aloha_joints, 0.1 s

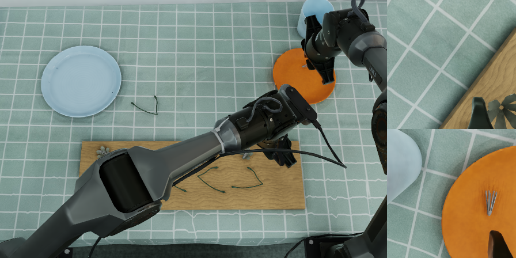R joints 5 116 -79 -6 45 81, 435 -287 66, 23 -10 -97, -96 -21 -21, 17. L joints -62 138 -120 1 66 -7, 246 -172 59, 11 -18 -98, -85 -53 0, 31. Camera -2 10 847, 34 -3 -94, -3 -100 2
[-1.075, 2.416, -2.098, 0.015, 1.145, -0.127, 0.31, 0.088, 2.024, -1.375, -0.109, 0.786, 1.416, 0.17]

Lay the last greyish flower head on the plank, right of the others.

[-1.120, 2.523, -2.241, 0.004, 1.173, -0.035, 0.20, 0.086, 2.019, -1.379, -0.110, 0.790, 1.421, 0.19]
